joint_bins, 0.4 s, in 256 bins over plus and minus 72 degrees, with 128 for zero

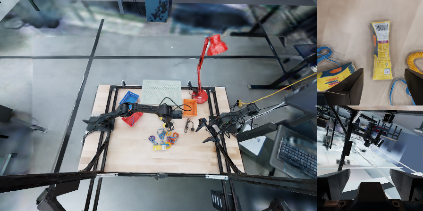R joints 24 5 0 4 -14 -19, -127 -249 198, -59 81 -2, -76 -56 -32, 79. L joints 2 138 122 -67 -3 -19, 7 -40 74, 5 -12 -99, -94 -33 0, 46. Camera -307 26 1043, 43 0 -90, 1 -100 0

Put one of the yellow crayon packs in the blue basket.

128 128 128 128 128 128 255 128 136 127 136 127 127 148
